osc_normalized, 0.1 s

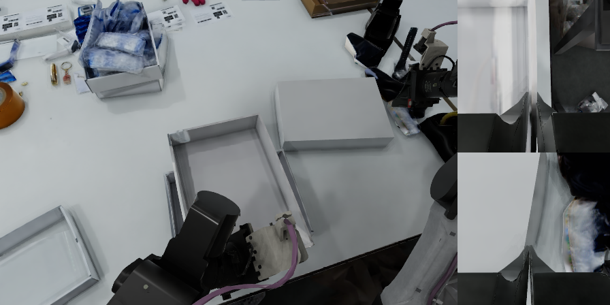R 465 -540 90, 64 10 -76, -7 -98 -18, 0. L 175 -41 164, 1 -72 -70, -100 -1 -1, 6. Camera 112 20 703, 46 -13 -88, -27 -96 0

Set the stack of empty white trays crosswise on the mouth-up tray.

[0.000, 0.000, 0.000, 0.000, 0.000, 0.000, 1.00, 0.000, -0.001, -0.019, -0.003, -0.004, -0.005, 1.00]
